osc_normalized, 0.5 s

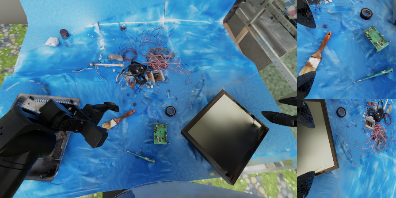R 270 -451 291, 53 19 -83, 39 -92 4, 92. L 302 136 107, 12 -46 -88, -72 57 -40, 92. Camera 148 42 679, 40 -12 -91, -9 -99 9

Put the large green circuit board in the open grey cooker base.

[0.000, 0.000, 0.000, 0.000, 0.000, 0.000, -1.00, -0.097, -0.360, -0.056, 0.259, -0.060, -0.490, -1.00]
